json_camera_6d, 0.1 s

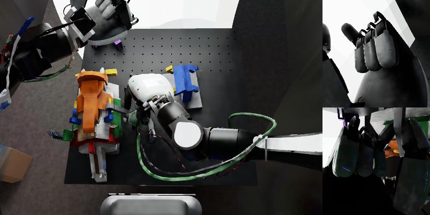R -88 13 672, -84 29 45, 9 91 -41, 11, tips 40 89 66, 43 56 73, 23 76 1, 39 72 -12, 53 71 -25. L -104 -269 500, 2 -98 -19, 79 -10 61, 21, tips 33 -96 75, 36 -53 81, 15 -76 10, 30 -76 -4, 44 -76 -15. Camera 700, -3 -39 -92
{"right": {"position": [-0.088, 0.013, 0.672], "rotation": [0.530, 0.310, 0.789, 0.088, 0.906, -0.415], "gripper": 0.011, "thumb": [0.040, 0.089, 0.066], "index": [0.043, 0.056, 0.073], "middle": [0.023, 0.076, 0.001], "ring": [0.039, 0.072, -0.012], "little": [0.053, 0.071, -0.025]}, "left": {"position": [-0.104, -0.269, 0.500], "rotation": [0.615, 0.163, -0.772, 0.789, -0.100, 0.607], "gripper": 0.021, "thumb": [0.033, -0.096, 0.075], "index": [0.036, -0.053, 0.081], "middle": [0.015, -0.076, 0.010], "ring": [0.030, -0.076, -0.004], "little": [0.044, -0.076, -0.015]}}

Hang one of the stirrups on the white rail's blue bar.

{"right": {"position": [-0.088, 0.021, 0.669], "rotation": [0.509, 0.316, 0.801, 0.088, 0.906, -0.413], "gripper": 0.000, "thumb": [0.040, 0.089, 0.066], "index": [0.043, 0.056, 0.073], "middle": [0.023, 0.076, 0.001], "ring": [0.039, 0.072, -0.012], "little": [0.053, 0.071, -0.025]}, "left": {"position": [-0.104, -0.269, 0.500], "rotation": [0.614, 0.163, -0.772, 0.789, -0.100, 0.607], "gripper": 0.027, "thumb": [0.033, -0.096, 0.075], "index": [0.036, -0.053, 0.081], "middle": [0.015, -0.076, 0.010], "ring": [0.030, -0.076, -0.004], "little": [0.044, -0.076, -0.015]}}
